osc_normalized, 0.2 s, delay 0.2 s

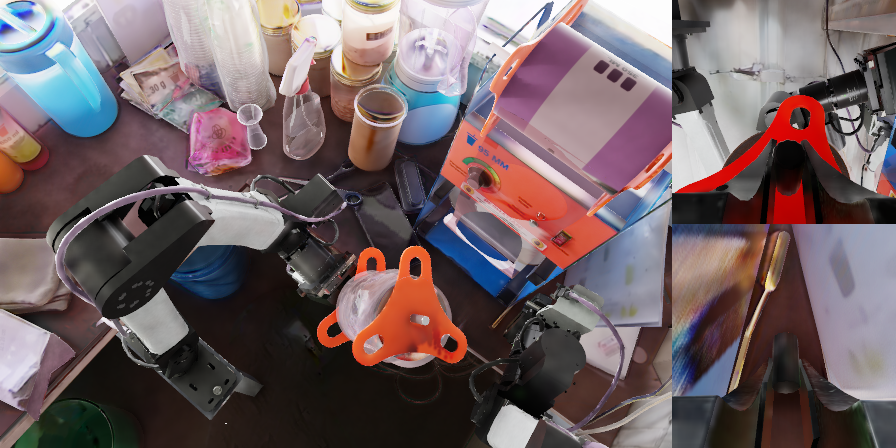R 415 -190 19, 92 8 -37, 9 -100 1, 18. L 228 24 75, -6 -90 -44, 100 -5 -2, 17. Camera 77 -30 798, 30 23 -92, 61 -79 0

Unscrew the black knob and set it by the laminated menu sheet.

[0.003, 0.001, 0.000, -0.007, 0.002, -0.002, 1.00, 0.000, 0.000, 0.000, 0.000, 0.000, 0.000, 1.00]
